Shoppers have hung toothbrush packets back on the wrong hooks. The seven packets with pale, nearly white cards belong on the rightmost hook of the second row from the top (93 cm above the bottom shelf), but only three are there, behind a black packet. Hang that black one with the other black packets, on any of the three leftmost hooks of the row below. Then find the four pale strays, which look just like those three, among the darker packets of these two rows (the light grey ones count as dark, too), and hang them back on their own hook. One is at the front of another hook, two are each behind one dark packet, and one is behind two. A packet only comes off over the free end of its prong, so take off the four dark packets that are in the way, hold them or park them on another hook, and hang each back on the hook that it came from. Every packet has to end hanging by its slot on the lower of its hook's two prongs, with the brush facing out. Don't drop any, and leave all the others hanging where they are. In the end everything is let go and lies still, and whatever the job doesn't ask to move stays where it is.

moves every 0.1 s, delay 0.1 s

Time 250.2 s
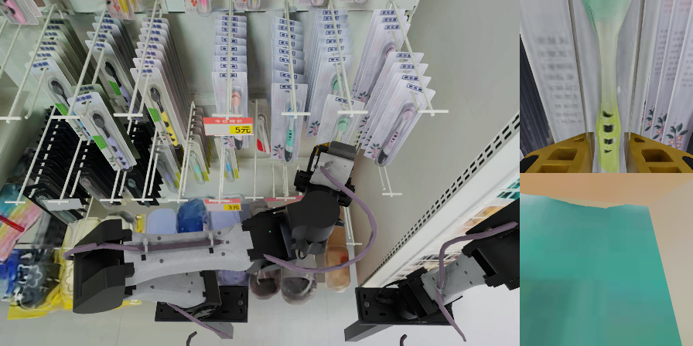C560 R647648359502556583600502496094 L530641347531499595595502469018

L505503505499506500490
L504502505499505500490
L504502504499505500490
L503502504499504500490
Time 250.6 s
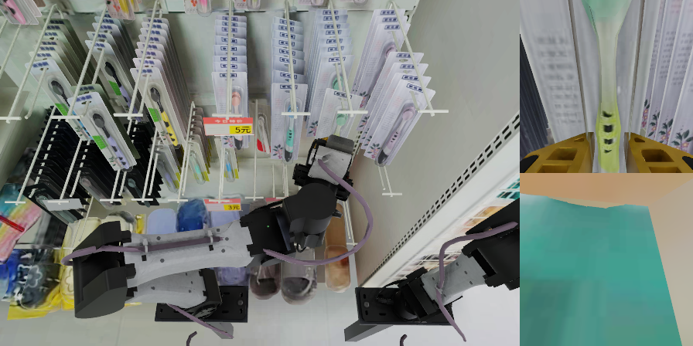C560 R647648359502556583600502496094 L530641349533500594594502467018

L502502505499504500490
L502502504499504500490
L503502501499504500490
L504502498499503500490
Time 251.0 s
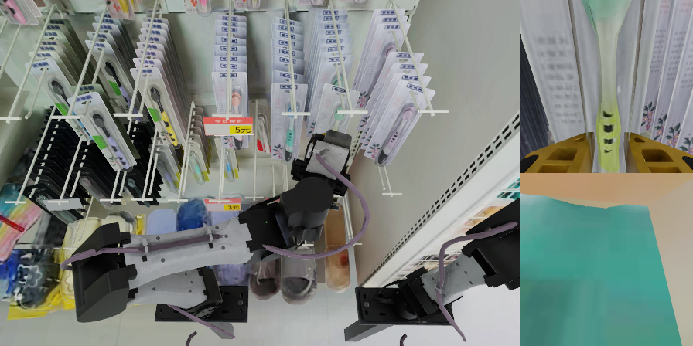C560 R647648359502556583600502496094 L530641352534500594594502466018

L503502497499503500490
L503502498
L503501498
L501500498
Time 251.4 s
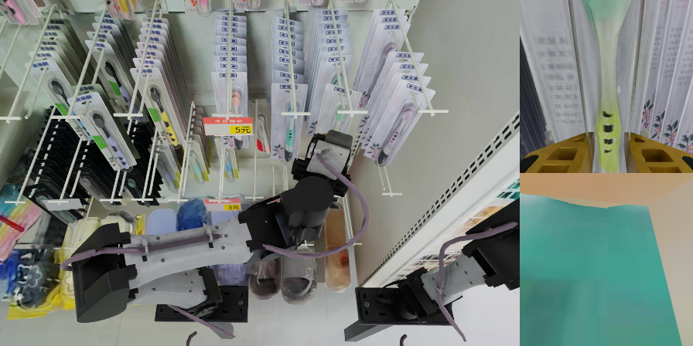C560 R647648359502556583600502496094 L531642351535501594594503465018

hold
hold
hold
L499499499500500499514
